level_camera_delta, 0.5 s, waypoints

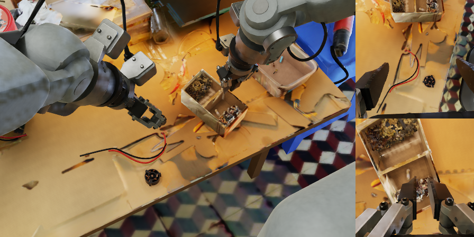R 123 753 570, -8 98 18, 92 0 38, 17. L -56 619 420, 32 88 34, 73 0 -69, 79. Camera 845, 0 84 54, 100 0 0

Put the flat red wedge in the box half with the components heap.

R604508636501531499502 L500500500500500500501
